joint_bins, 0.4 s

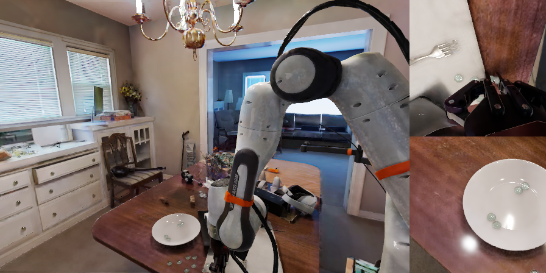R joints 5 31 -1 -143 -2 175 -5, 435 31 14, -1 -1 -100, -18 98 0, 17. Camera 123 515 621, 61 -77 -20, -78 -62 0

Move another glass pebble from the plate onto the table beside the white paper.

128 128 128 128 127 128 129 0
